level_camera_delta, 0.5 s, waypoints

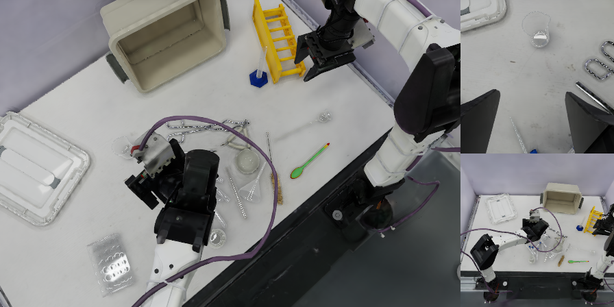R 184 671 388, -6 100 -7, -37 4 93, 52. L -175 646 119, -71 46 53, 65 14 74, 70. Camera 791, -1 97 24, 100 1 0

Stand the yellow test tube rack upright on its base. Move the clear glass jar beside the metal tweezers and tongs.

R456507611501514515505 L635513356459530447501
